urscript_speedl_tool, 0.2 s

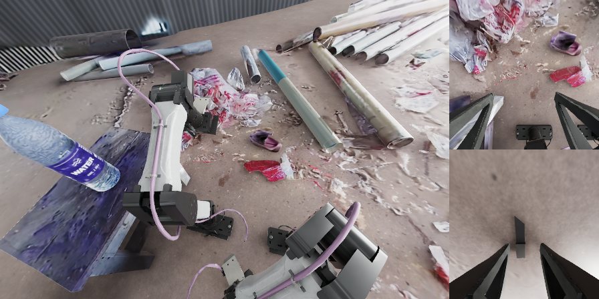R -17 692 -76, 2 100 1, 83 -2 56, 45. L -130 403 412, 10 89 44, 97 1 -24, 90. Camera 707, -10 80 60, 99 12 0

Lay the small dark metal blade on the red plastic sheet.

speedl(in_tool([0.000, 0.005, 0.006, 0.00, 0.00, 0.00]), a=5) # right
rq_move(132) # right
speedl(in_tool([0.000, 0.000, 0.000, 0.00, 0.00, 0.00]), a=5) # left
rq_move(0) # left
